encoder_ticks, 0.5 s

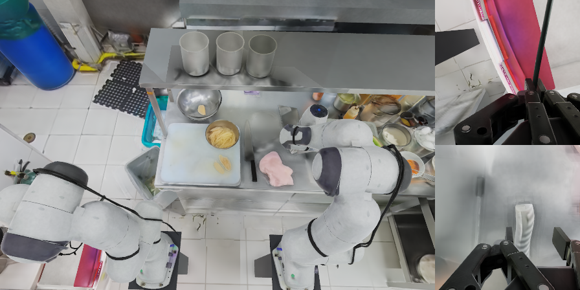R joints 1 11 -6 -141 1 157 -18, 505 -345 79, 8 -3 -100, -21 98 -5, 52. L joints 73 6 8 -157 1 158 98, 55 666 30, -4 -9 -100, 33 94 -10, 6. Camera -97 39 1218, 46 1 -89, 3 -100 1
2063,2177,1982,449,2054,3833,1840,52,2878,2119,2136,258,2057,3851,3160,6

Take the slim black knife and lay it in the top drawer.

2058,2184,1983,459,2054,3838,1838,52,2974,2403,2168,490,2016,3901,3113,0
